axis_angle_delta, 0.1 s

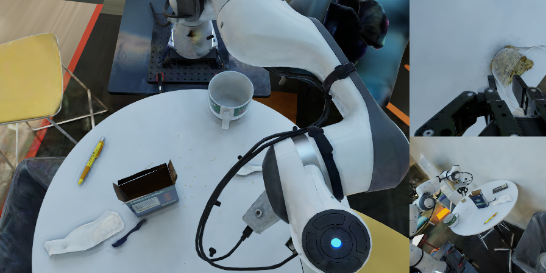R 689 267 72, -25 24 -94, -67 65 35, 26. Camera 814 39 725, -45 0 -89, 0 100 0

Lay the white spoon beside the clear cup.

position: 0.1 -1.4 3.7; rotation: -0.14 -0.59 0.80 3.5; gripper: 3.6
